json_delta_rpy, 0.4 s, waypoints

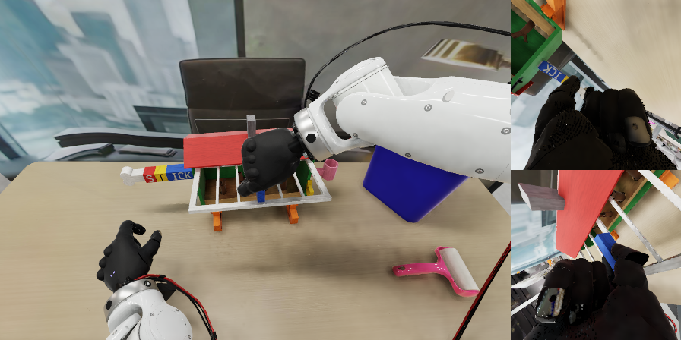R 477 -9 250, 30 1 -95, 5 -100 1, 10, tips -13 -141 200, -12 -154 192, -21 -125 110, -6 -125 109, 8 -117 98. L 429 230 138, 91 -27 -32, 26 96 -6, 22, tips -12 128 204, -2 156 196, -19 123 108, -9 124 94, 8 116 92. Camera 166 -8 612, 69 1 -72, 1 -100 0

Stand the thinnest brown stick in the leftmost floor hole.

{"right": {"position": {"x": -9.6, "y": -0.7, "z": -45.0}, "rotation": {"roll": 3.3, "pitch": -24.7, "yaw": -0.7}, "grip": 0.00, "thumb": {"thumb_x": -0.2, "thumb_y": -0.4, "thumb_z": -0.2}, "index": {"index_x": 0.0, "index_y": -0.1, "index_z": 0.1}}, "left": {"position": {"x": -0.1, "y": 0.1, "z": -0.2}, "rotation": {"roll": -0.1, "pitch": 0.0, "yaw": 0.1}, "grip": 0.25, "thumb": {"thumb_x": 0.6, "thumb_y": 0.5, "thumb_z": -0.2}, "index": {"index_x": 0.3, "index_y": -0.7, "index_z": -0.4}, "ring": {"ring_x": -0.1, "ring_y": 0.1, "ring_z": -0.1}}}
